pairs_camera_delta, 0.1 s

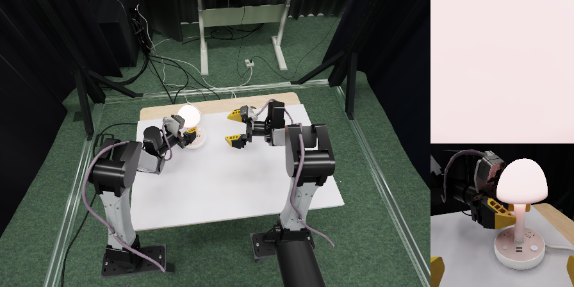R 53 -60 863, -99 -5 15, 12 -83 54, 94. L -104 -75 926, 68 -58 45, 73 57 -37, 53. Camera 850, -3 -52 -85

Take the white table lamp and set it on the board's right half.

R: position x=+0 y=+0 z=+0 | L: position x=+1 y=-1 z=+1 rotation rx=+0.3 ry=+0.1 rz=+0.0 grip=-1
